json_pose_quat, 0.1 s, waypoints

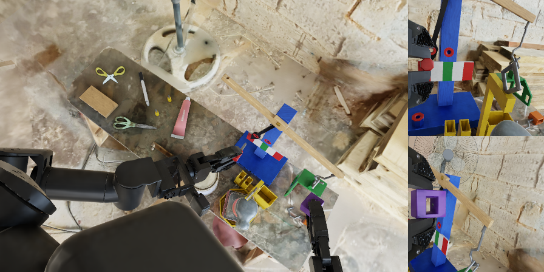R 358 -153 331, 81 55 -20, -3 -30 -95, 40. L 398 78 202, 80 -48 -36, -40 2 -92, 18. Camera 148 18 995, 29 21 -93, 58 -81 0
{"right": {"position": [0.358, -0.153, 0.331], "rotation": [0.521, -0.722, 0.279, -0.361], "gripper": 0.040}, "left": {"position": [0.398, 0.078, 0.202], "rotation": [0.231, -0.474, 0.676, -0.515], "gripper": 0.018}}

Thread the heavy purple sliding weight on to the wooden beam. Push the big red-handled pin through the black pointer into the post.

{"right": {"position": [0.359, -0.152, 0.335], "rotation": [0.526, -0.718, 0.275, -0.364], "gripper": 0.000}, "left": {"position": [0.406, 0.073, 0.199], "rotation": [0.324, -0.373, 0.689, -0.530], "gripper": 0.000}}
